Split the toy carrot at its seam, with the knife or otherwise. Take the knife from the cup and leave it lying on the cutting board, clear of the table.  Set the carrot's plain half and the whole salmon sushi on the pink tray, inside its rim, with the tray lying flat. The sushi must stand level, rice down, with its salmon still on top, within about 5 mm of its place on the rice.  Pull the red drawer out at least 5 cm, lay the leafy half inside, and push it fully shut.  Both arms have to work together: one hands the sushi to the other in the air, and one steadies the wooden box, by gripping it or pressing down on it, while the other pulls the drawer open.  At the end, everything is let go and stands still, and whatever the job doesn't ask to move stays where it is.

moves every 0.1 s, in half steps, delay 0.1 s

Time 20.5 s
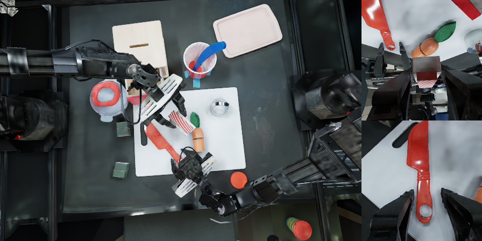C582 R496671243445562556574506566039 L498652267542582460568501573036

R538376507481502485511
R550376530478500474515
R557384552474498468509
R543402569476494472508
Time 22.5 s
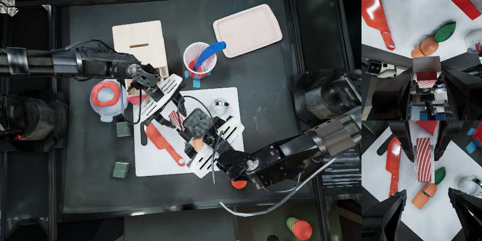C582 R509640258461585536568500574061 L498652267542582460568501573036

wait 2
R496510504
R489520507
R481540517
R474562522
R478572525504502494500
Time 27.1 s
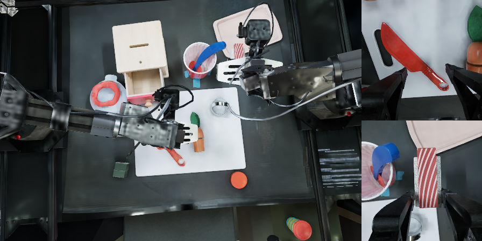C582 R544645312505585552600500491037 L495662257498599510600502500057

R557522626502550504490 L610490506500486478500
R542542619502538504490 L582492510497486482500
R532562612502526500490 L559496516497486488500
R516578589500508496490 L531498514498492494500
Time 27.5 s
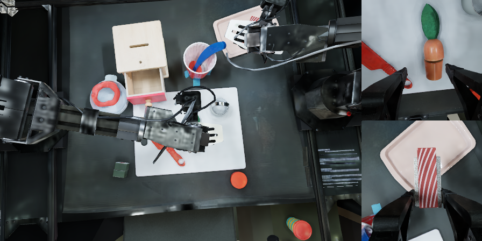C582 R551651334515585550594504466037 L510661256508599509599492508057

R505584571498496494490 L515498511
R497572544498488494490 L506498506
R496556524499486492490 L504500506
R499532510498490494490 L504500506
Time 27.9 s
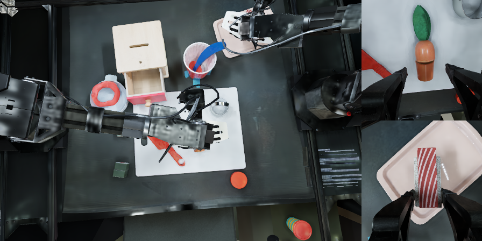C582 R551662344515585551595503468037 L512660257509599508599491510057

R502520502498494494490 L501500508
R504510500 L501500508
R504508500 L502500506
R504506500 L502500506
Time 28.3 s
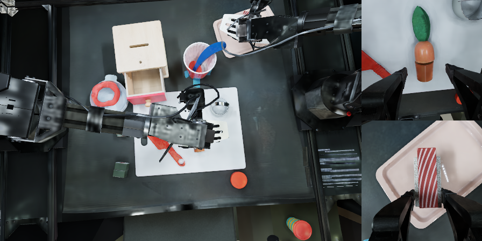C582 R550664344514585551595502470037 L512660257509599508599490510057

R504506500
R504506500
R502502502
hold
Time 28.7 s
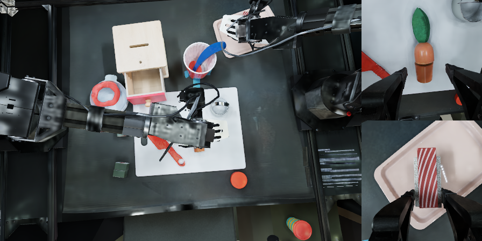C582 R551664344515585551596501471037 L512660258509599509599490510057

hold
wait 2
R500514500 L502510500
R500526500500500498490 L502520500
R502546500500500496490 L502542500
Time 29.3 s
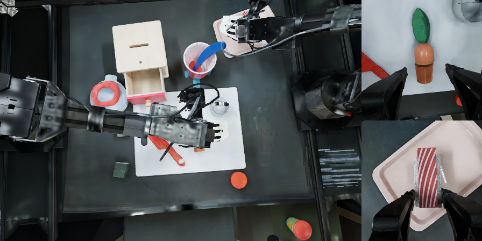C582 R551666344516585551596500471037 L513662258509599509599490510057

R502558500498500494490 L500560502
R504550498 L498564504
R504534496 L496560506502500504500
R502516498 L496542506
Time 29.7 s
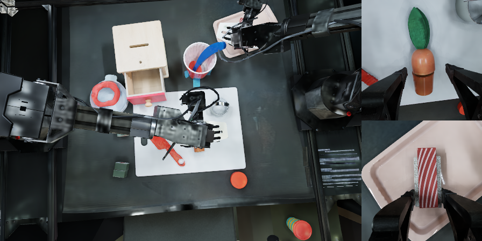C582 R551674344518585550596496472037 L514671258510599509599489509057

R502508498 L492528501
R504506496 L492514501
R504506496 L492510501
R504506496500502498518 L492508501
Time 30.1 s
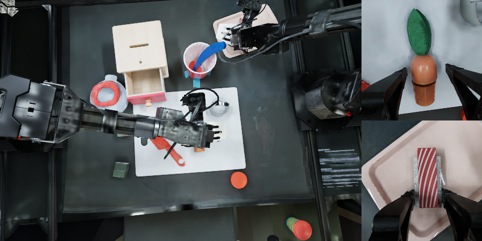C582 R551675345518584551596497472037 L514673258509599509599490509057

R504506496500502500518 L492508501
R502506494498502500516 L494506502
L496504500
hold
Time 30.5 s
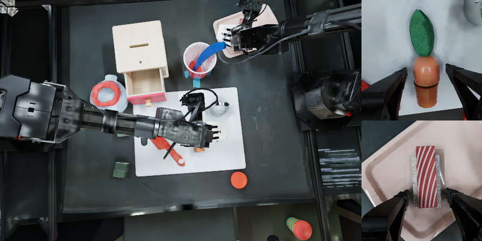C582 R551676344518585550596496471054 L513674258508599509599491509057

hold
hold
L500500500500500500460
L500498500500500500460
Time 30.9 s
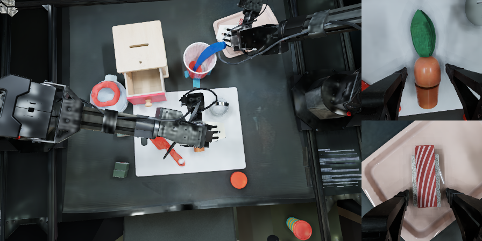C582 R552676344519585550596496471054 L513674258508599509599491510044

L500500500500500500460
L502498500500500500463
L500500500500500500463
L500498500500500500463
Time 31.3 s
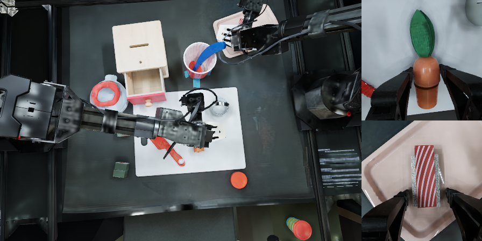C582 R552676344519585550595496470054 L513674258508599509599491510038

R498488502
R498478502
R494450502502504504500
R486424503501508512500
R474400492498516524500
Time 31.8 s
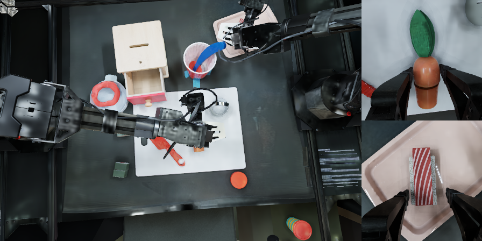C582 R552670344519585549595496469054 L513674258508599509599491510038

R465388482496520532500
R450384464491522541500 L502488500
R437384450489518549500 L502480500
R426386433486510551506 L502454506494494498490
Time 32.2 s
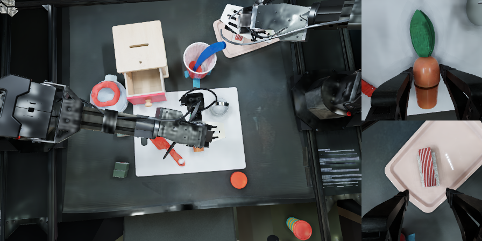C582 R546652339507590543589514456054 L512674259507599510599492510038

R421388422485504549506 L503432512488488495490
R421390418485500549505 L504408530474474492490
R426392415483498549500 L501396544465462490490
R428392413483496549500 L498402560453450489490
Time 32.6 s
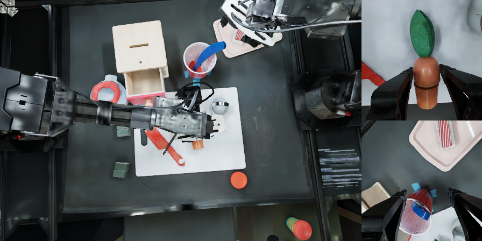C582 R534634325482592534581533452061 L511665262506600498597495523038

R428392411481494547500 L491412568447442490490
R436398417483492543500 L487422571442438492490
R445406424483492539500 L487426569440438492490
R460428445488494529500 L491424570439438490490
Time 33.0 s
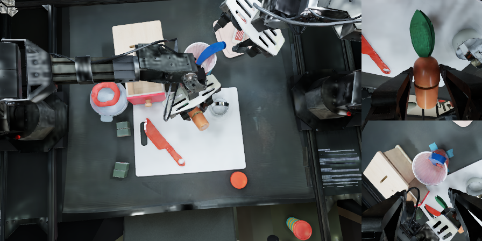C582 R524618311459589522573546450061 L510653276515594470582505557038

R469444460490496523500 L495422574439438488490
R480466477495496514500 L498418582439438486490
R485476489499498510500 L502412588437440484490
R488484493500498506500 L504412586443446482490
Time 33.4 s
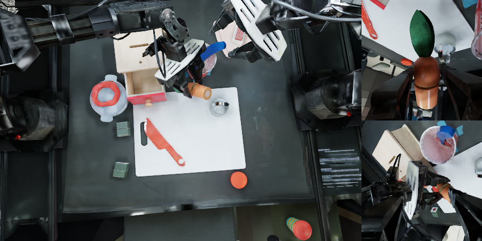C582 R522613307453586518570549448061 L509642291536578448556526578038

R490484495502498506500 L506414583449454480490
R490486495 L506430559461466483490
R492486495 L503446538473476486490
R492488495 L503462514485488491490
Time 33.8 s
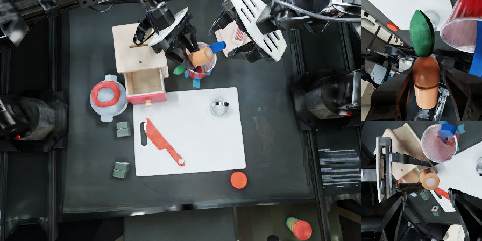C582 R521612306451585518569551449061 L509633305554561442540542581038

R496492500 L504472500490494493490
L504478494494498496490
L504480494
L502482494
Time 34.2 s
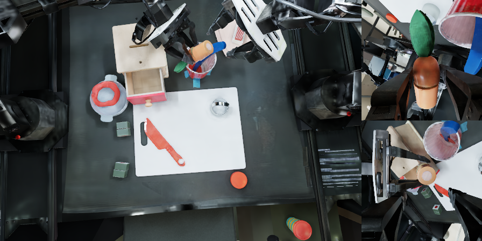C582 R520611306450585518569552449061 L510632305555559441540544581038

L504480496
L502484498
L502490498
L500494498
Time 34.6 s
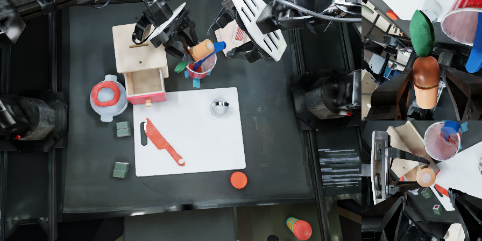C582 R520611306450585518569552449061 L510630305557557441540544581038

hold
hold
hold
hold
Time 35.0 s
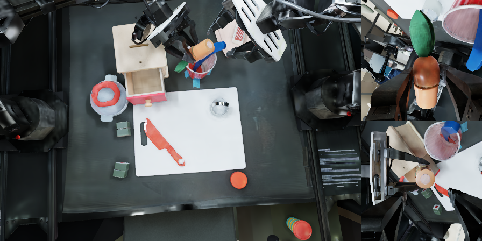C582 R520611306450585518569552449061 L510629305557557441540544581038

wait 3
R494508504
R488518503
R475540508502498498500
R469562512504498494500
R471568514504498494500
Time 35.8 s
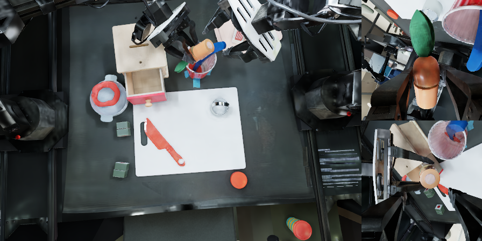C582 R516614307448583519568554451061 L510629305557557441540544580038

R477568510505498492500
R485554507503500492500
R494540506500500494500
R500530502
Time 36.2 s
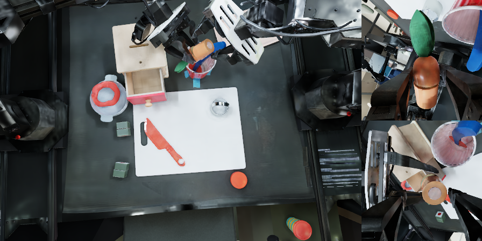C582 R512620309448583521569555452061 L510629305557557441540544580038

R504526500500500494500
R504524500498500494500
R506522498498500494500
R506522498498500494500
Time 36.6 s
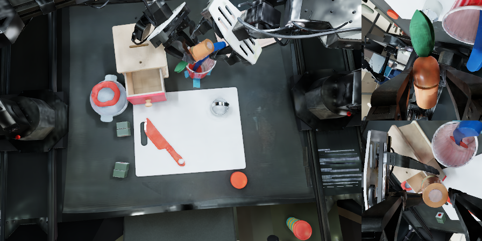C582 R512620309448583521569555452061 L510629305557557441540544580038

R506520500498500494500
R504518500500500496460
R504510500500500496460
R502506500500500498460
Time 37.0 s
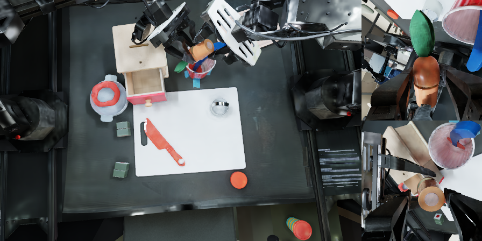C582 R513623309451584521570553452037 L510629305557557441539544581038

R498500500500500500464
R498500500500500500464 L502498496
R500498500500500500464 L502498496
R502496500 L500502498
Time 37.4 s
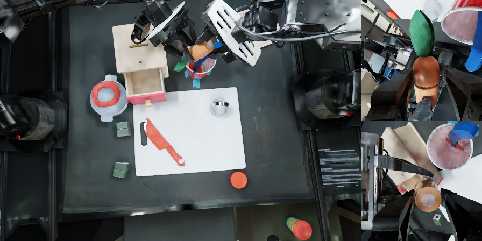C582 R513623309451584521570553452037 L510629305557557441539544581038

R504494500 L496506498
R519490509500502498490 L485508489502506498490
R531484518500504496490 L471510480504514496490
R561490542503512486490 L446508464511532491490
R588500568504518478490 L427502453515544487490
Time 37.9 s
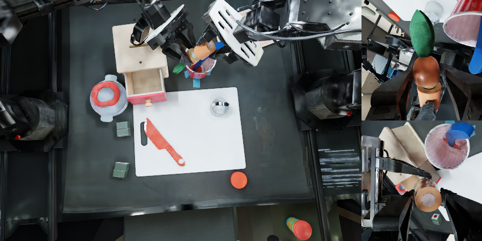C582 R517623311455587521571549450037 L506631302554557438548540578038

R601520581502522472490 L413500448519558479490
R608538586502526466490 L404502445524570476490
R610558584501528462490 L398506445522576471490
R609572578499526462490 L397512449520578471490
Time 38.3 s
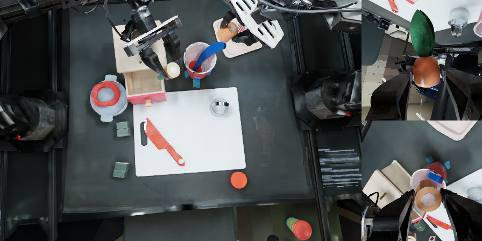C582 R534629325476593527571536440037 L491630292536558427581519556038

R605590571495526460490 L407514453514570475490
R603598569495524460490 L417516458509564479490
R604602563493524459490 L438514468505548484490
R604602561493522461490 L453512477503534490490
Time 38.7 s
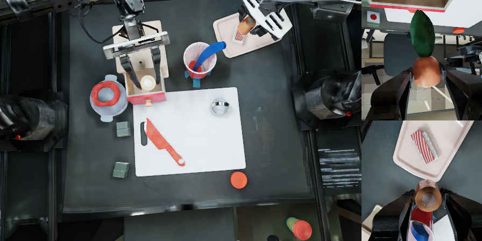C582 R551646338503597526568517428037 L477631285517559421598501522038

R597592553492520467490 L473508488502518496490
R587580544494518472490 L486506495502510500490
R566558529495512480490 L492506497
R549540517497510486490 L494506498
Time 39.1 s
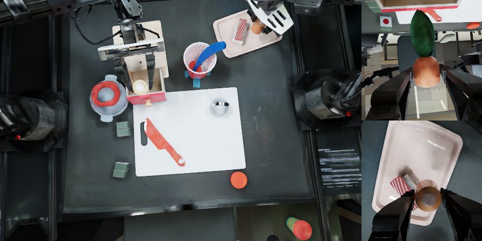C582 R566660346522595521562503421037 L474632284513559420599499515038

R528520508499506492490 L494506498
R516508503 L496504498
R510502499 L496504498
R508502499 L498504500
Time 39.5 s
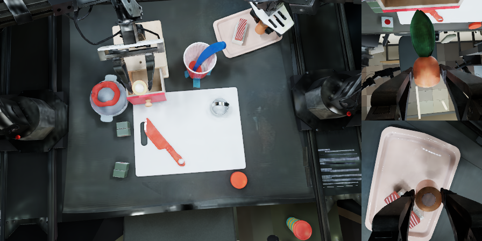C582 R568663347525595520561500420037 L474632284512560421599499513038

R508502499
R506498498
hold
hold
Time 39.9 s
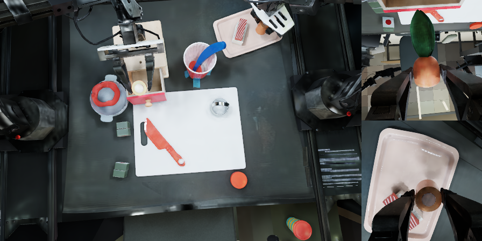C582 R569663347526595519560500420037 L474632284511560421599499513038

hold
hold
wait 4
R500512500500500502490 L500506502
R498526502500500504490 L500512506502498500490
